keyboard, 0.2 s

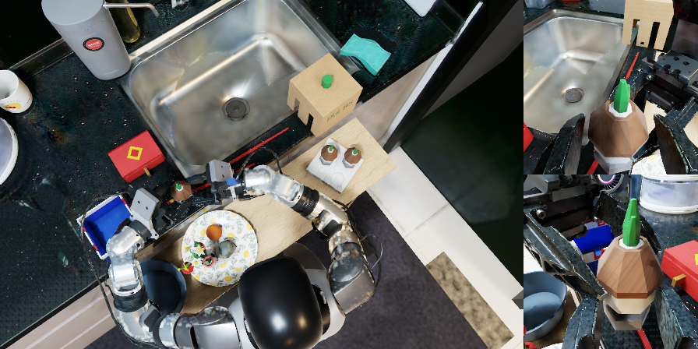R -170 952 263, -99 8 -13, -13 0 99, 38. L -179 929 259, 58 26 77, 80 -3 -60, 54. Camera 1070, 0 95 30, 100 0 0

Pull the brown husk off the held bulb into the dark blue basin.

R> r2 w1 x38 L> x40
